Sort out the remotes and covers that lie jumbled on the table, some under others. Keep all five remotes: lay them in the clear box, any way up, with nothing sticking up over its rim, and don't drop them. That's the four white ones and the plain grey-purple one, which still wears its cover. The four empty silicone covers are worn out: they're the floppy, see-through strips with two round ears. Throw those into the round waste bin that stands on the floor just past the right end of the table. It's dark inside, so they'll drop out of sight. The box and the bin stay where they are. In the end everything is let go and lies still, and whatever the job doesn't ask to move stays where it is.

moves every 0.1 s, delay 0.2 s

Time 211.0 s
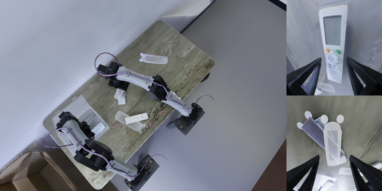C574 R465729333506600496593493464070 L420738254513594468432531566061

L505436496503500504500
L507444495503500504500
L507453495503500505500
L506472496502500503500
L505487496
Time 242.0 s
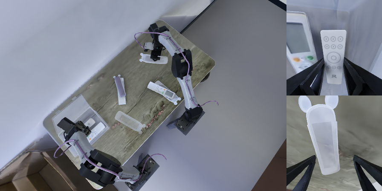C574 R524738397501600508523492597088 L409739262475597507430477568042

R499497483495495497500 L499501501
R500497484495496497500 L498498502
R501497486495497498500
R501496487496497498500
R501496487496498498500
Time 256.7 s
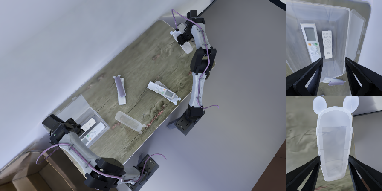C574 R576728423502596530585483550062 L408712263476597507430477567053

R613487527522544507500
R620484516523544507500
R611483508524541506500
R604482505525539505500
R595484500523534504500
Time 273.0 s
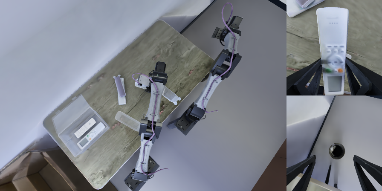C574 R642725430529581552589497455088 L511723329473595514527493596052

R467480492498494500500 L466489490498491500490
R459486491497492500500 L460488488497490500490
R468487492497494500500 L467492489497492500490
R464488490497493500500 L466493487496491500490
R463487487496493500500 L466491485496491500490
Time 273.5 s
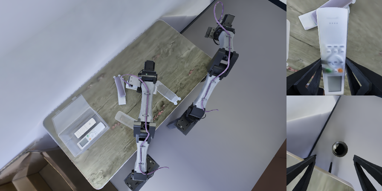C574 R628724430524582552593496463088 L498720326472595510516495599052

R459488483495492501500 L462489483496490500490
R468485488497494500500 L470489486498492500490
R466486486497493500500 L468487484498491500490
R465489482496493500500 L467487482498490500490
R460491478495492501500 L463489479496489500490
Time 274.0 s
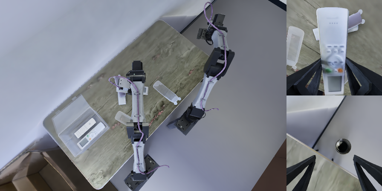C574 R613724429518585550596495473088 L484718322470595503506498600052

R469489482496494500500 L470494481496491500490
R468488481496493500500 L469494479495490500490
R468490478496493500500 L470492478496490500490
R462492473494492500500 L466490474496489499490
R470491477496494500500 L473490479497491499490
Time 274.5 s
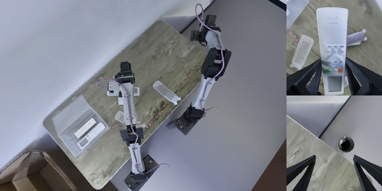C574 R600725424513587547598495482088 L472715317470595498494500600052

R469490477496493500500 L471491475496490499490
R470492473495493500500 L472494473495490499490
R465493469494492500500 L468495470495489499490
R473492474495493500500 L475496475495491499490
R472492472495493499500 L474496472495490499490
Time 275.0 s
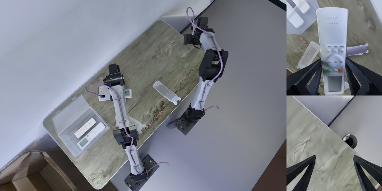C574 R587725418509590543600494493088 L460712310471595493483502598052

R473494469495492499500 L474497471495490499490
R468496463494491499500 L471497467495489498490
R475494471495493500500 L478497472496491499490
R475493470495493499500 L477497470496490499490
R476495467495493499500 L478498468496490498490
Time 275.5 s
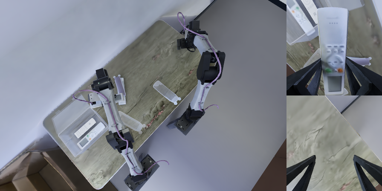C574 R574726409505592538600493504088 L448710301473595486470506595052

R472497458493491499500 L475498465496488498490
R478495466494493499500 L480499472496490498490
R479495466495492499500 L480499470496490498490
R481497462494492499500 L481499467496490498490
R478500455493491498500 L480499461495488497490
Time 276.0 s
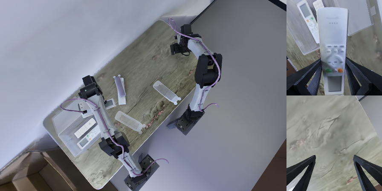C574 R563727400501594534599493515088 L438709290475595480458509591052

R482497464494493499500 L484498469497490498490
R483497463494492498500 L484498468497489498490
R485498459494492498500 L486499464496489497490
R483501451492491498500 L483499460496488497490
R486499460494492498500 L487499468496490498490
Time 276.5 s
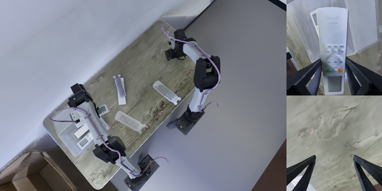C574 R554728390499596529596493526088 L430709279480595474448512584052

R488499460494492498500 L489500466496490498490
R490501457494492498500 L491501465496490497490
R489502449492490497500 L491502460495488496490
R491499459494492498500 L491501469497490497490
R493500459494492497500 L494506473496491497490
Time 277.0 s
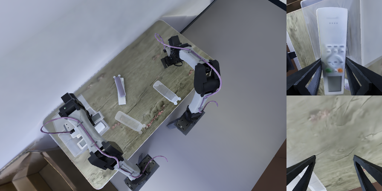C574 R547730376498597522592493537088 L424709266485594469438515577052

R496502455493492497500 L498511477496493496490
R495505446492490496500 L498516478496493495490
R497502456493492497500 L499512483497495496490
R500502456493492496500 L499517487497496496490
R502503454493492496500 L501523493497497495490
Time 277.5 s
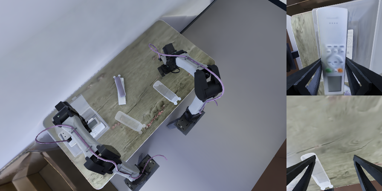C574 R541732362498599517587493549088 L421711257491593465431520570052

R503506445492490495500 L502529495496498495490
R504503455493492496500 L502525496497498495490
R507503456493492496500 L502531496496498494490
R509505455493491495500 L502536496495498493490
R509507450492490495500 L503541495494498492490
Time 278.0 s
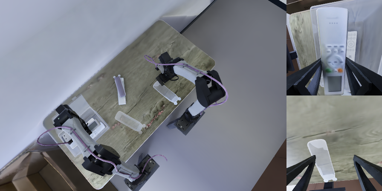C574 R539734349500599512580493559088 L420717255492593464430521569052

R509504459493492495500 L504539494494498491490
R511503465494494496500 L504537494495498492490
R512503468494495496500 L504532494496498493490
R513503468494495496500 L505531494496498493490
R512502471494495496500 L505530495495498493490
